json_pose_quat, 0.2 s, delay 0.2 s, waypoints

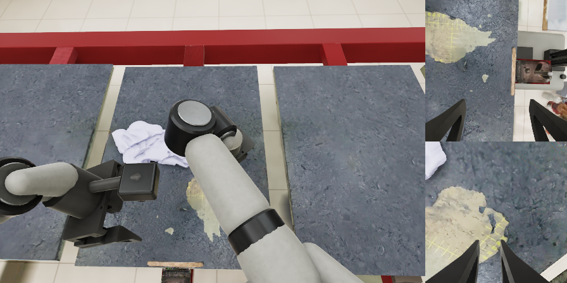R 514 2 38, 3 4 -100, 60 -80 -1, 20. L 366 140 161, -8 -47 -88, -99 -3 11, 63. Camera 268 8 570, 50 3 -87, 1 -100 -3
{"right": {"position": [0.514, 0.002, 0.038], "rotation": [0.012, -0.948, -0.318, -0.021], "gripper": 0.020}, "left": {"position": [0.366, 0.140, 0.161], "rotation": [0.203, 0.707, -0.664, 0.135], "gripper": 0.063}}

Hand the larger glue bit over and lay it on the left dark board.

{"right": {"position": [0.510, -0.001, 0.022], "rotation": [0.009, -0.947, -0.320, -0.020], "gripper": 0.021}, "left": {"position": [0.366, 0.140, 0.160], "rotation": [0.205, 0.707, -0.663, 0.134]}}
